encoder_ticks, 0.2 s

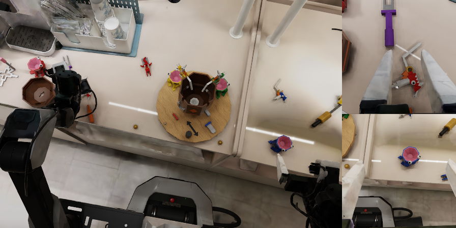R joints 10 70 -35 0 -8 2, 297 -304 219, 79 3 -62, 3 -100 0, 98. L joints 6 124 -55 -28 16 -16, 471 423 69, 64 34 -68, 47 -88 0, 37. Camera 164 24 935, 27 5 -96, 17 -99 0
2162,2849,1646,2049,1960,2073,98,2111,3457,1427,1729,2228,1862,37

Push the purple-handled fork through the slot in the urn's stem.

2163,2849,1646,2049,1960,2073,98,2154,3513,1408,1690,2212,1875,38
